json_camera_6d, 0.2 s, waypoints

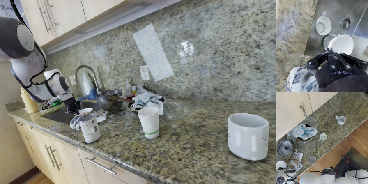R -419 160 934, 23 84 50, 20 -54 82, 6. Camera 499, -18 -95 -25
{"arm": {"position": [-0.419, 0.160, 0.934], "rotation": [-0.953, 0.086, 0.291, 0.200, -0.542, 0.816], "gripper": 0.006}}

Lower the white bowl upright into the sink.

{"arm": {"position": [-0.414, 0.192, 0.952], "rotation": [-0.952, 0.092, 0.292, 0.196, -0.549, 0.812], "gripper": 0.000}}
